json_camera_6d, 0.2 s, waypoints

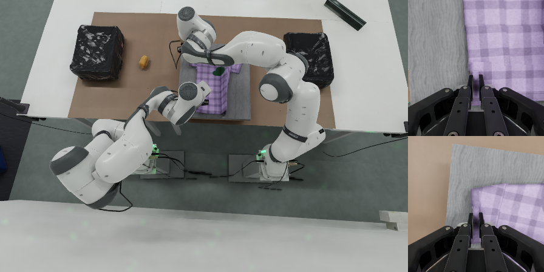R -80 -464 1126, -2 7 100, 100 -8 3, 12. L -35 -175 1059, 7 -3 100, 100 6 -7, 11. Camera 1101, 0 -25 -97
{"right": {"position": [-0.080, -0.464, 1.126], "rotation": [-0.079, -0.994, 0.072, 0.997, -0.077, 0.029], "gripper": 0.012}, "left": {"position": [-0.035, -0.175, 1.059], "rotation": [0.060, -0.998, -0.036, 0.996, 0.063, -0.066], "gripper": 0.011}}

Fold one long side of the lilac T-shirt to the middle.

{"right": {"position": [-0.056, -0.479, 1.065], "rotation": [-0.048, -0.994, 0.098, 0.994, -0.038, 0.104], "gripper": 0.000}, "left": {"position": [-0.026, -0.194, 1.022], "rotation": [0.056, -0.997, -0.053, 0.997, 0.059, -0.046], "gripper": 0.000}}
